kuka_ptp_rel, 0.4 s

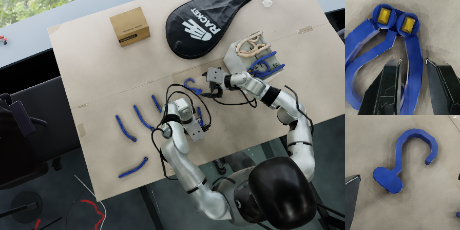R joints -73 -40 58 26 51 31 31, 392 -27 54, 36 66 -66, 88 -48 0, 76. L joints -100 32 -129 46 -34 -66 -63, 241 87 15, -41 -6 -91, -16 99 1, 18. Camera 172 190 942, 17 -7 -98, -36 -93 0

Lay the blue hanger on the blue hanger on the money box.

R: GRIP(76.2)
L: PTP_REL {A1 -0.68, A2 0.56, A3 0.33, A4 -0.95, A5 -0.53, A6 0.33, A7 -0.85}
L: GRIP(17.6)
